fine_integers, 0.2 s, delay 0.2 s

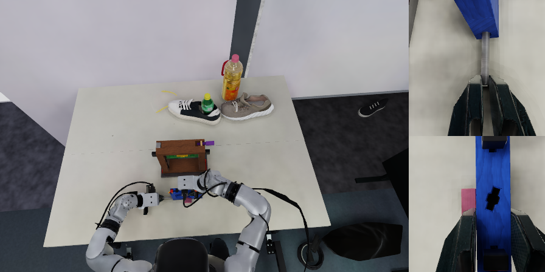R 293 0 89, 0 50 -87, 100 2 1, 22. L 289 125 14, 22 -71 -67, -96 -4 -28, 6. Camera 36 -40 1035, 47 -3 -88, -5 -100 1
29327,38,8935,-19069,-19463,-5189,2197,28855,12543,1448,17599,-18987,10442,615

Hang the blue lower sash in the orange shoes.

29102,74,8835,-19041,-19423,-5087,0,28662,10042,1350,17357,-19061,10465,0
